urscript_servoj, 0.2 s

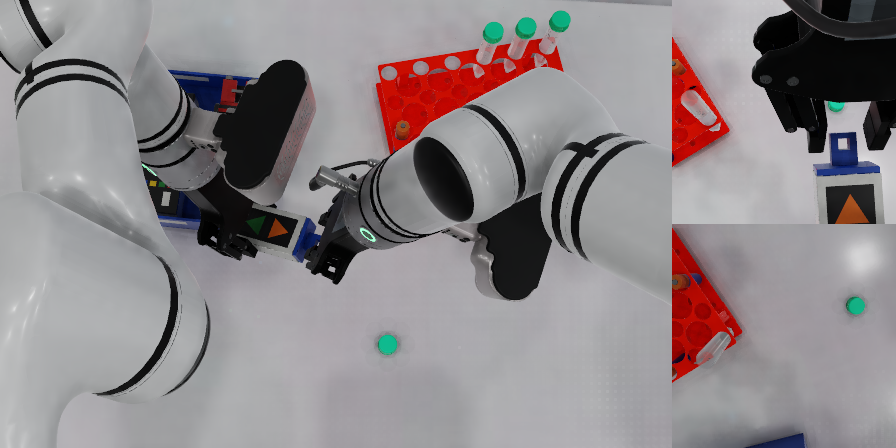R joints 123 83 -26 73 -6 33 -219, 361 41 207, 9 30 -95, -93 36 2, 27. L joints -110 -104 100 -46 105 82 -51, 383 106 173, -12 -26 -96, -93 37 2, 38. Camera 172 31 932, 27 0 -96, 0 -100 0
servoj([2.1410, 1.4500, -0.4617, 1.2825, -0.0972, 0.5708, -3.8153]) # right
rq_move(147) # right
servoj([-1.9194, -1.8104, 1.7409, -0.7962, 1.8244, 1.4382, -0.8882]) # left
rq_move(103) # left

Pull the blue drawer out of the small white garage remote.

servoj([2.1082, 1.4916, -0.4564, 1.2484, -0.0989, 0.5570, -3.8242]) # right
rq_move(141) # right
rq_move(255) # left
